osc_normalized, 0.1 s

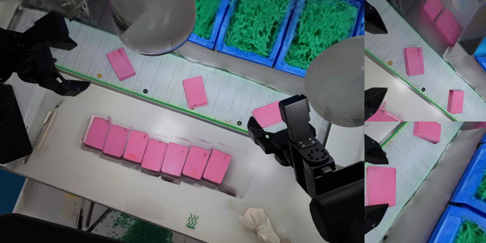R 451 -189 33, 50 40 -77, 63 -78 1, 67. L 410 231 77, 34 -41 -85, -77 -64 0, 89. Camera 173 -80 998, 20 7 -98, 33 -94 0

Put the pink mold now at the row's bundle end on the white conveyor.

[0.005, -0.005, -0.019, 0.000, 0.000, 0.000, 0.52, 0.000, 0.000, 0.000, 0.000, 0.000, 0.000, -0.66]
